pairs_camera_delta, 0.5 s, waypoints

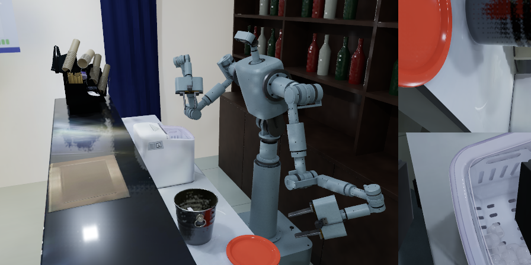R -50 -143 1946, 5 94 -33, -100 2 -9, 48. L 375 363 1370, -92 29 27, -32 -94 -7, 78. Camera 953, 0 -94 -34

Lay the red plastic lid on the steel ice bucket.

R: rotation rx=+0.0 ry=-0.1 rz=+0.0 grip=+1 | L: position x=-3 y=+75 z=+34 rotation rx=+10.6 ry=-12.6 rz=-3.8 grip=-1
